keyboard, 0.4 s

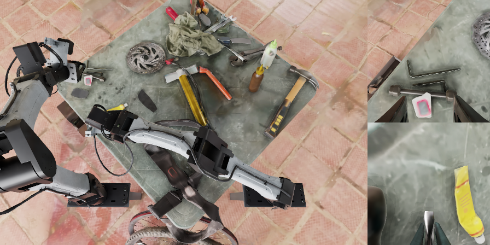R -258 795 273, -35 84 41, -2 -45 89, 8. L -385 682 450, 14 68 72, 98 0 -19, 43. Camera 828, 0 95 32, 100 0 0

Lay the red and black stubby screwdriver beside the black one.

R> d1 w1 z23
